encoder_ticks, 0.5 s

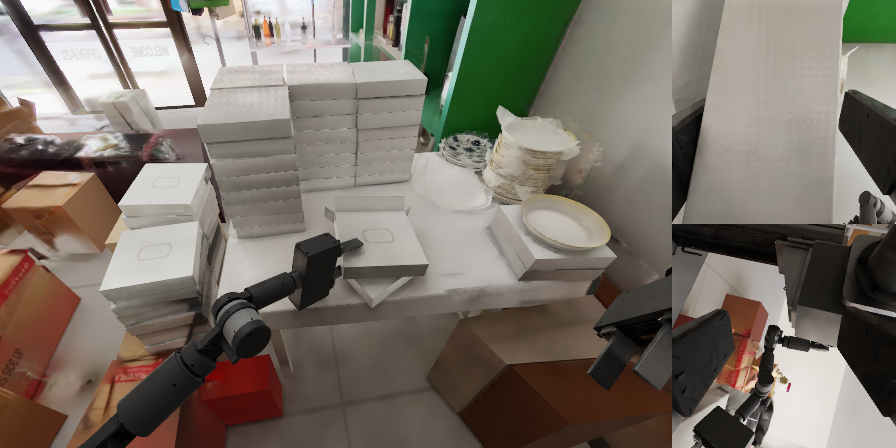R joints 138 -58 80 76 133 -127 19, 272 -340 250, -59 78 -20, -28 3 96, 59. L joints -97 -105 135 -87 -4 28 -81, 595 -40 85, 62 -75 -25, 17 -19 97, 61. Torso joints 503. Base. Head 0 44. Camera 146 -2 614, 72 0 -69, 0 -100 0
3622,1385,2961,2911,3560,604,2260,59,943,854,3587,1053,1998,2365,1129,61,503,0,0,2048,2048,2548

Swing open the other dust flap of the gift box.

3623,1402,2935,2911,3570,617,2240,60,963,916,3623,977,2034,2385,1061,61,503,0,0,2048,2048,2547
